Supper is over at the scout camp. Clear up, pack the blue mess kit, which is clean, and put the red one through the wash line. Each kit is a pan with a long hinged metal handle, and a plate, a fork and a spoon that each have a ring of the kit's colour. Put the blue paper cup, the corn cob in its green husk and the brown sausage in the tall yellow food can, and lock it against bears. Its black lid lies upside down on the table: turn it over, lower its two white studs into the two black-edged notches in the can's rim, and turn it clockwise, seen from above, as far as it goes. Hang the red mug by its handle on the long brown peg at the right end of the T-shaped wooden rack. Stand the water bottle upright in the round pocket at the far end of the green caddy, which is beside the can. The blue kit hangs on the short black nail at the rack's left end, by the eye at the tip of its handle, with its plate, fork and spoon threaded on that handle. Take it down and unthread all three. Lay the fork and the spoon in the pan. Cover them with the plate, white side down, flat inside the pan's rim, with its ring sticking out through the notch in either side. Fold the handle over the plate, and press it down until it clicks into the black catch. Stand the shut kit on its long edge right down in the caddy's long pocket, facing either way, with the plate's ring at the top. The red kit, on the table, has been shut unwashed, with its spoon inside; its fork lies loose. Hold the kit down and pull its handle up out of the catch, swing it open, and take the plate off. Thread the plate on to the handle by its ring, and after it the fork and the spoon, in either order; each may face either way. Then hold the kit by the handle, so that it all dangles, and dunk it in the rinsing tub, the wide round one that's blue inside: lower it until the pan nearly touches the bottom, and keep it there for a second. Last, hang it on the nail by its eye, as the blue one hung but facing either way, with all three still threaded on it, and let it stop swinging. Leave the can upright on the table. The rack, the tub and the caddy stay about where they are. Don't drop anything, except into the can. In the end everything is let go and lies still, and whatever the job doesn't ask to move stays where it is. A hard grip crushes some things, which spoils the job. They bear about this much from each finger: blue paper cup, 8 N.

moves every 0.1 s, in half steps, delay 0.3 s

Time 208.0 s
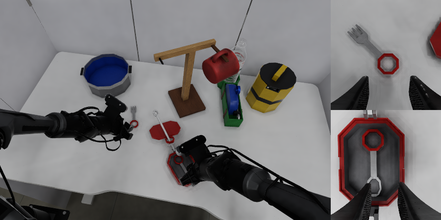C559 R524671294483594529586500550027 L467673335535581547580500439043

R489500506 L496502501
R491500506
R491498506
R495498505
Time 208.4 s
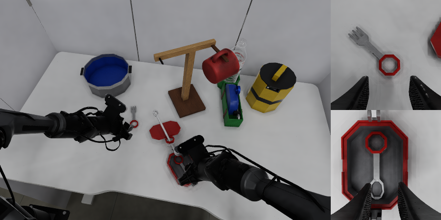C559 R523671295483594529586500551027 L467673336536581547579501438043

R496498503
hold
hold
hold
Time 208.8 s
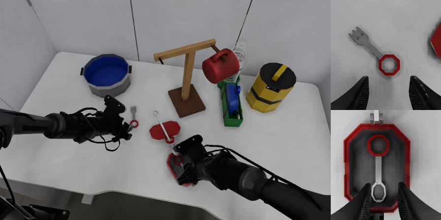C559 R522671295482594530586500551027 L467673336537580548579500439043

hold
R496512503500500498494 L507508505
R492522503500500498494 L512516510
R485538507500502500500 L520528521
R479546510500504500500 L530530534
R482546511 L532528535
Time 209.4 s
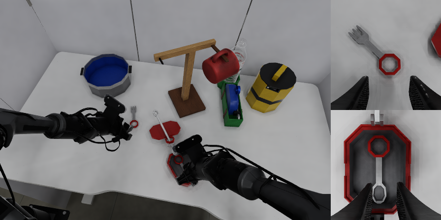C559 R522672295482594530586500551023 L467674336536580547579500439043

R486542512 L532526531
R492532512 L527518526
R495524509 L522510521
R497512507 L518500513
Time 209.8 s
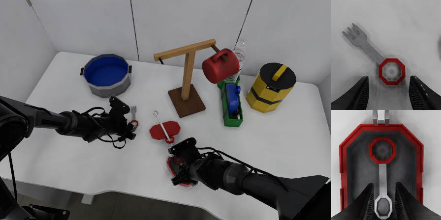C559 R519679297484594530587499550021 L469681339535581547580500440043

R499504504 L513500506
L511500502
R504502497 L509500503
R504504497498502500494 L508500501500504500494
